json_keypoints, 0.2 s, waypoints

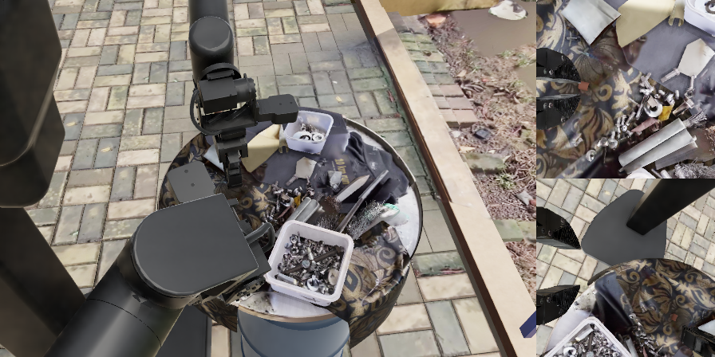R 267 -178 180, -15 31 -94, 91 42 -1, 45. L 293 109 89, 0 6 -100, 21 -97 -6, 15. Camera 327 -510 824, 4 64 -77, 100 -6 0
{"right": {"points": [285.7, -214.4, 292.6, 237.9, -191.5, 180.1, 297.0, -164.1, 179.4]}, "left": {"points": [293.6, 101.6, 208.4, 296.8, 92.4, 87.5, 289.4, 126.2, 89.7]}}

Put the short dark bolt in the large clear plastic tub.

{"right": {"points": [285.6, -214.3, 292.6, 237.9, -191.5, 180.1, 296.8, -164.0, 179.4]}, "left": {"points": [270.9, 126.5, 206.7, 273.0, 122.0, 85.6, 266.4, 154.8, 89.0]}}
